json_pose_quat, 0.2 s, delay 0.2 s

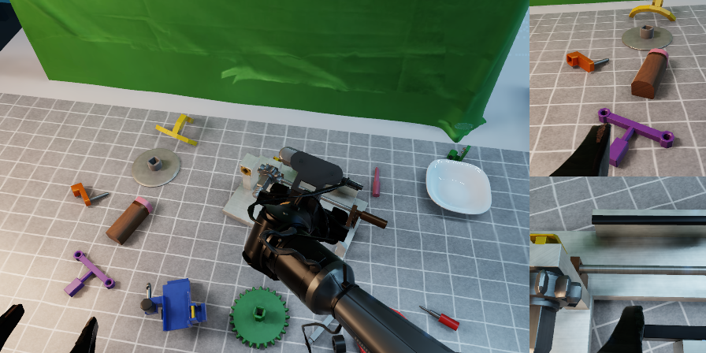R 429 -34 111, 67 -22 -71, -32 -95 0, 68. L 179 302 122, 96 3 -29, 1 -100 -9, 100. Camera 93 -7 661, 57 9 -82, 16 -99 0
{"right": {"position": [0.429, -0.034, 0.111], "rotation": [0.061, 0.913, -0.150, 0.375], "gripper": 0.068}, "left": {"position": [0.179, 0.302, 0.122], "rotation": [0.037, -0.804, 0.022, -0.593], "gripper": 0.100}}

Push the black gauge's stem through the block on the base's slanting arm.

{"right": {"rotation": [0.062, 0.912, -0.150, 0.378], "gripper": 0.032}}
